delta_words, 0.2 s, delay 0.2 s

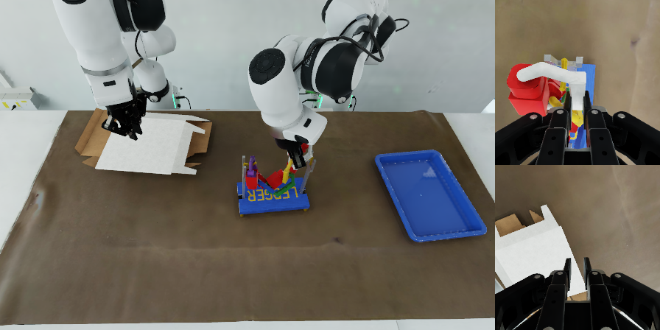R -269 555 488, -1 100 0, -42 0 -91, 18. L 153 638 466, 33 94 7, 17 2 -99, 14. Camera 876, 2 82 58, 100 -2 0

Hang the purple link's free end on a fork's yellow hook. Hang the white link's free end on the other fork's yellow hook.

R right 1 up 1 away 3 ccw 1 tipright 1 close 1 L left 4 down 10 near 8 cw 3 close 14
